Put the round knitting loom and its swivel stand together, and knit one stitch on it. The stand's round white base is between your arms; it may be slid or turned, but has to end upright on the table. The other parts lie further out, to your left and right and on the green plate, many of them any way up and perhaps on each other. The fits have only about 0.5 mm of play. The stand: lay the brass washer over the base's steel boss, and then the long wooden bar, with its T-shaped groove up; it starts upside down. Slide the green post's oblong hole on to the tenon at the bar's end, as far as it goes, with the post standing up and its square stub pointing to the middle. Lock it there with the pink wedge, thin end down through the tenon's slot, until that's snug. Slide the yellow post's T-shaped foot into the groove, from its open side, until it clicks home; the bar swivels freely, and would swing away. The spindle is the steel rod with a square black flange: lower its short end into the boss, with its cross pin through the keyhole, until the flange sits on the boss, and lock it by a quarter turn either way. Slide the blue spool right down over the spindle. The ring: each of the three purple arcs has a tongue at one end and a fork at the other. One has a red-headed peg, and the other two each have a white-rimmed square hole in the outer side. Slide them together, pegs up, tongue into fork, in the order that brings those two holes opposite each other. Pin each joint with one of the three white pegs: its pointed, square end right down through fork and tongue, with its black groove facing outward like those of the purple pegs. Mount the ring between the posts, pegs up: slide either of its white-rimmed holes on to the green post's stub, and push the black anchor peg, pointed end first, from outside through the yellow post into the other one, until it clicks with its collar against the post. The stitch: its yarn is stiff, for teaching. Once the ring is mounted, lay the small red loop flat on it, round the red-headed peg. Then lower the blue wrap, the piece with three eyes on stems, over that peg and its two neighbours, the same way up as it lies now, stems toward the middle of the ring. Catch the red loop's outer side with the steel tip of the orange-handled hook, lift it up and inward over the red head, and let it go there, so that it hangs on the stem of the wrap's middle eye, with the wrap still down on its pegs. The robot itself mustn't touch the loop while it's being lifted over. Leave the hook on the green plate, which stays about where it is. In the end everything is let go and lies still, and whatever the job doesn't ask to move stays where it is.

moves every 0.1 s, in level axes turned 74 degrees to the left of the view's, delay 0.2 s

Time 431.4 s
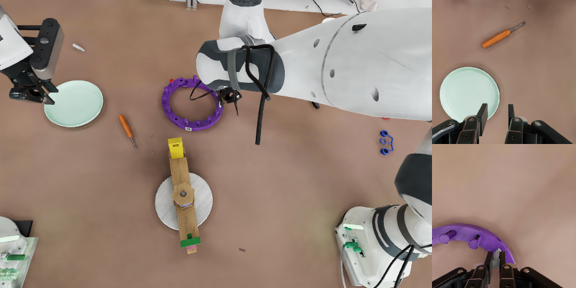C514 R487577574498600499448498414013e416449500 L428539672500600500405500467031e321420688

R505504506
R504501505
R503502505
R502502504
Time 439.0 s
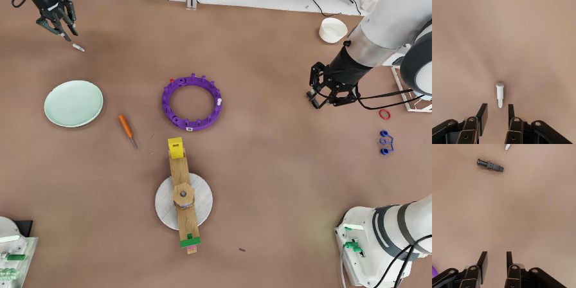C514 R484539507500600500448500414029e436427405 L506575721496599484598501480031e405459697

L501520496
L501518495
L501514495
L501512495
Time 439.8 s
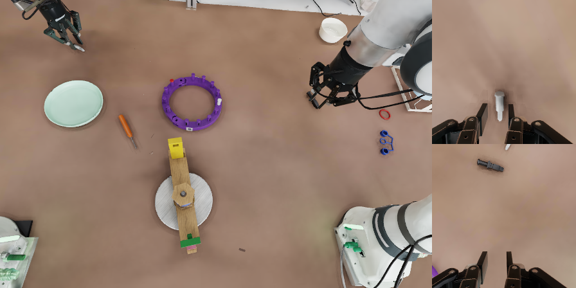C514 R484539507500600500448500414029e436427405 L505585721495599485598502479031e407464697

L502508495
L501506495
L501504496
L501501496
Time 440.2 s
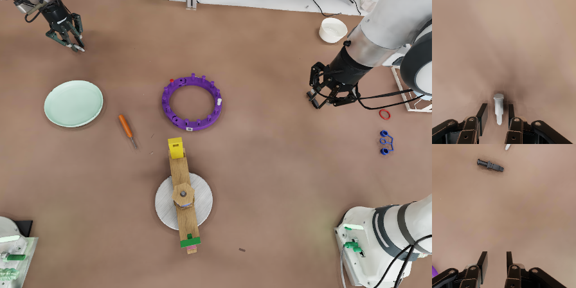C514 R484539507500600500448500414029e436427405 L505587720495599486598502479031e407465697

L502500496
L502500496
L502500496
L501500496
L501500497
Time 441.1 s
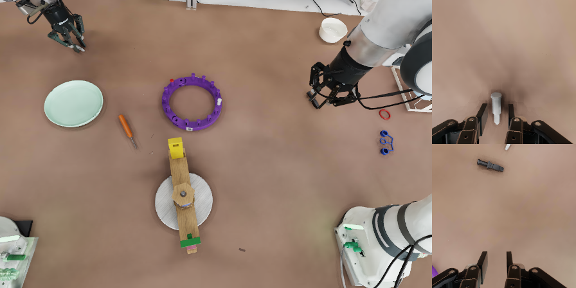C514 R484539507500600500448500414029e436427405 L506587719496599485598501480031e408465697

hold
L499500501500500500469
L499500501500500500469
L499500500500500500470
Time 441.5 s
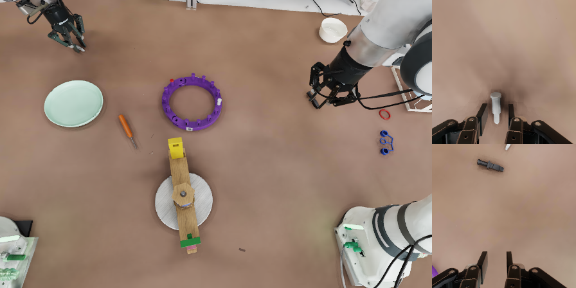C514 R484539507500600500448500414029e436427405 L506587719496599484598501479031e408465697

L498498500500500500485
L498498500500500500489
L498498500500500500489
L498498500500500500489
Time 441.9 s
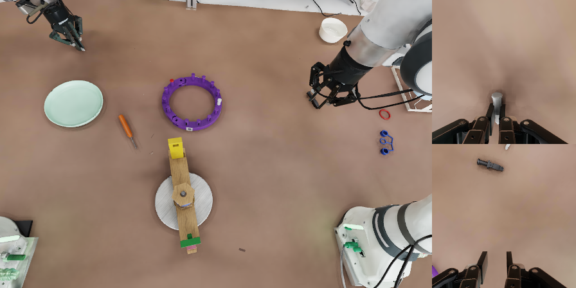C514 R484539507500600500448500414029e436427405 L506587719496599484598501479011e408465697

L498498500
L498498500
L497498500
L497498500
L497498499
L497498499
L498498499
L498498499
L498498499
L498498499
L499498499
L499498499
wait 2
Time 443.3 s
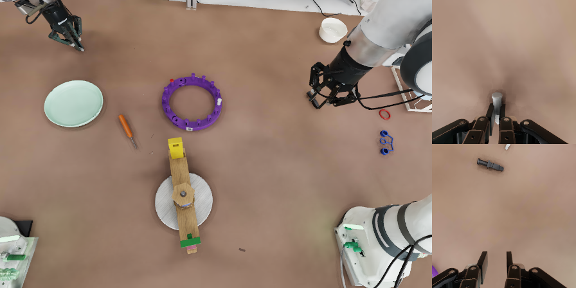C514 R484539507500600500448500414029e436427405 L505587719496599484598501480011e407464697

hold
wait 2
R509500513 L501486500
R517500527 L501472500
R531500547 L496457484502508500490
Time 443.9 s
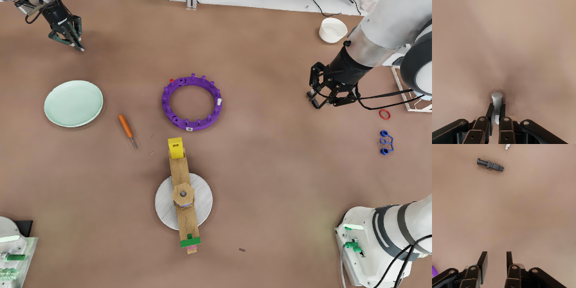C514 R484539507500600500448500414029e436427405 L505587719496599484598501479011e407464697

R543500562 L489447468504516500490
R552500574497500498500 L480445448508527500490
R559499581496500496500 L474448437511534499490
R561498580495500493500e444501667 L470456431512539498490
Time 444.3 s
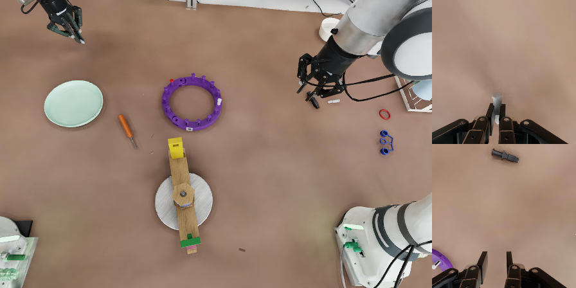C514 R487538517496600504448502414029e440425414 L507578716498599484597498474011e405459695

R554497560494499490500 L476473455509528498490
R555497561493498489500 L477479458509529496490
R549500564494498492500 L479484460509533495490
R549499571496498496500 L480484452509538493490
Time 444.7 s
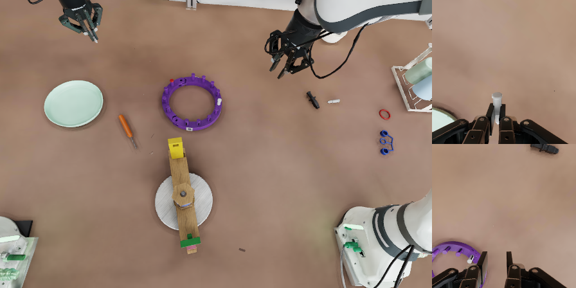C514 R500538542494600507448503415029e431423455 L501562691498600494580498440011e394445684

R548497577499497499500 L480484442509541491490
R545495581501496500500 L479484438508542490490
R537492586506494502500 L479485438507542490490
R529489589510492503500 L479487440506542489490
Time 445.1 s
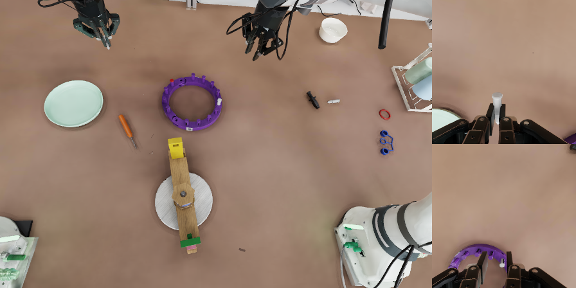C514 R512540564498600507449505414029e426435484 L496559674505600500551498414011e387438680

R507488581518487507500 L481488442505542489490
R490487571525482509500 L482490442504543488490
R471486545530480513500e523493485 L483491441502543488490
R460484524533479515500e519479473 L484491439501542488490
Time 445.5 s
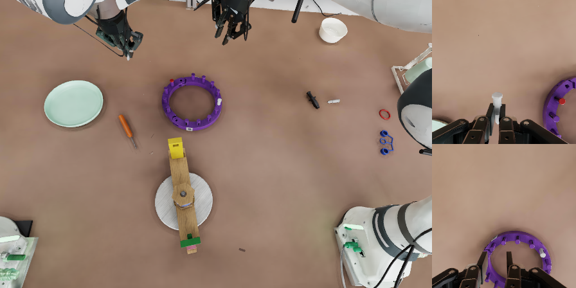C514 R518541587493598518455513412029e435448497 L491556654515599499515497401011e379433676

R453481503534480518500 L485491437500542488490
R447479487534480520500 L485491435498541489490
R447478478530481521500 L487490438496537491490
R448478475527482521500 L489490443495534492490
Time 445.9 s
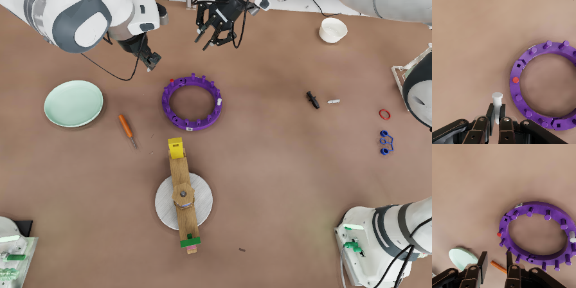C514 R506542601468582547472540412029e444448494 L484554630525596488463498407011e374431675

R458486487518488514500 L493489455496526494490
R466494499511493508500 L497490463496521496490
R475494504505496503500 L502493479498512498490
R482492504502497501500 L506495489498506499490
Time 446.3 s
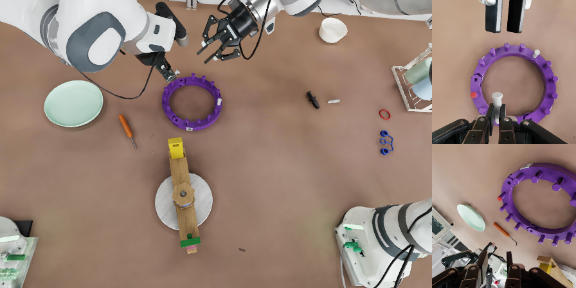C514 R494541596446560559476556421029e449446489 L478552612526593475433499426011e374430674

R491490501 L509496497
R497490498 L510496498
R498490498 L510497498
R498490498 L510497498
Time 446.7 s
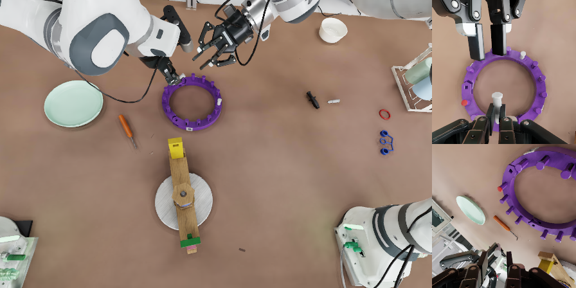C514 R489542598443557559477558422029e449446489 L476551608525593472427499432011e374430674

R498490498 L509497497
R498491497 L507499497
R498494497 L505501497
R497498496 L502503497
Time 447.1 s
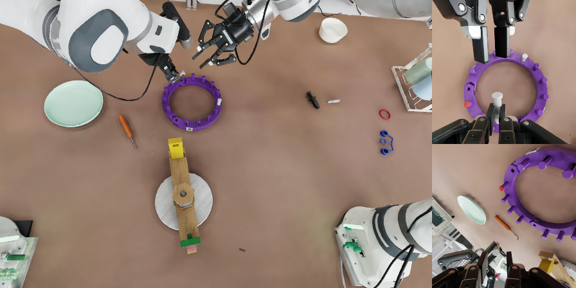C514 R489541598443557559477558422029e449445489 L478550608526592471427499431011e374430675

R497501497 L501505498
R498502497 L500504499
R499502498 L500503500
hold
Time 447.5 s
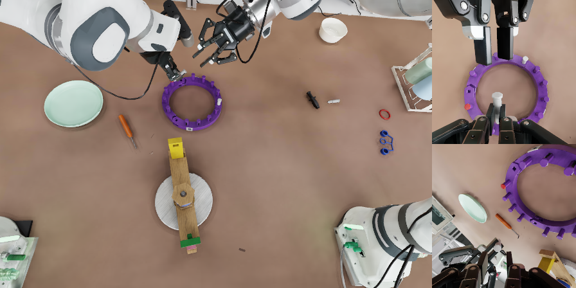C514 R489539598443557559478559422029e448445488 L479550608526592471427499431011e374431675

hold
hold
hold
hold
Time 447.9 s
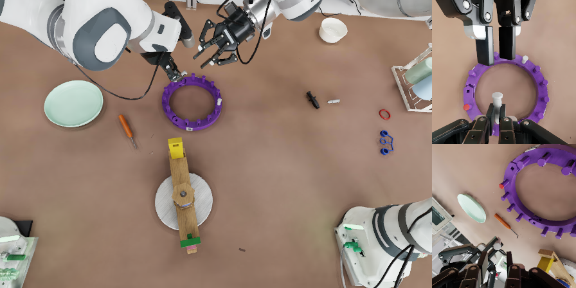C514 R488540597443557559477558422029e448445488 L479550607525592471427498431010e375431675

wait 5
R494507507500501501500
R490512512501501502500
R489513513
R489516516
R492517517
R496517517
R497516517
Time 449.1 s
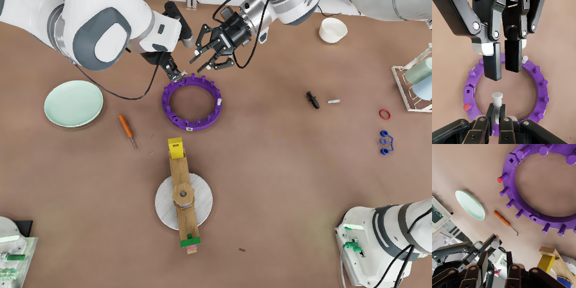C514 R484541599441556559477558422029e447445489 L479550607525592471427498431010e375431675

R499515516501503499500
R500513516501502499500
R501513515
R501512515
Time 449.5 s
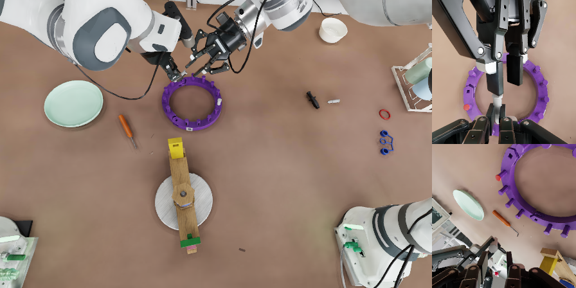C514 R482544601441556559476557422029e447446491 L479550607525592471427498431010e375431675

R501513516502502498500
R502512516502502498500
R503511515502502498500
R504509513
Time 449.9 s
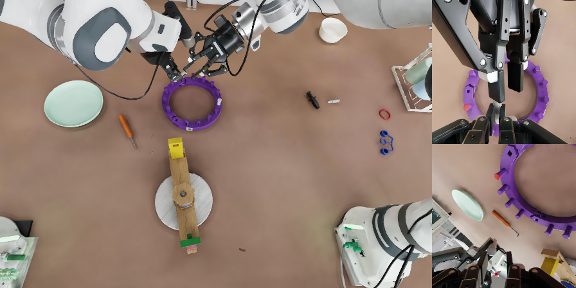C514 R480545602441556559476557422029e446447491 L479550607525592471427498431010e375431675

R505508511
R506508511
R506508511
R505507509
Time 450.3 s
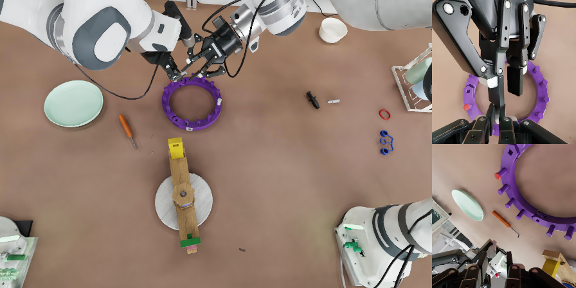C514 R480546603442556559476558422029e446447492 L479550607525592471427498431011e375431675

R504505508
R503502505
R503500503
R502498501
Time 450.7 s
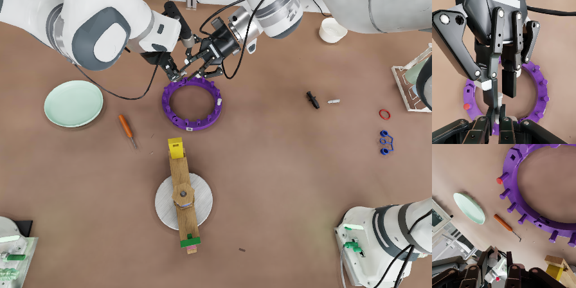C514 R480548605443556560475559423029e446448493 L479550608525592471427498431011e375431675

R501498500
R501498499
hold
hold
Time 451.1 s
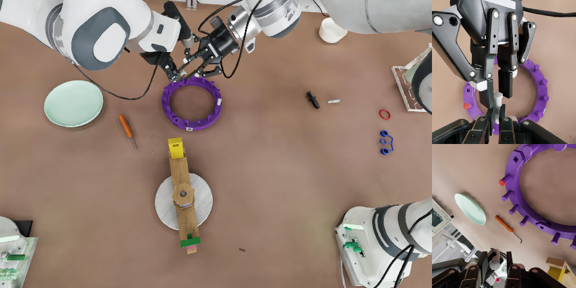C514 R481548606443556561476559423029e447449493 L479550608525592471427498431011e375431675

hold
R498499499
R498499499
R498499499
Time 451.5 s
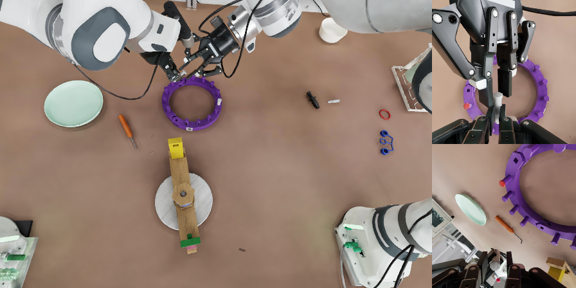C514 R481548606443556561476559423029e447449493 L479550608525592471427498431011e375431675

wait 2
R499499499499500501471
R499499499499500501471
R499499499499500501472
R499501497499500501487
R499501497499500501488
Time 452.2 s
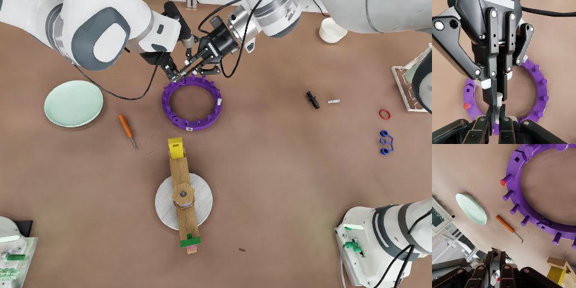C514 R481548606443555561475559423013e447449493 L479550608525592471427498432011e375431675

R499501497499500500488
R499501497
R499501497
R499501497
R499501497
R499501497
R499501497
R499501497
R499501497
R499501497
R499501497
R499501497
R499501498
R499501498
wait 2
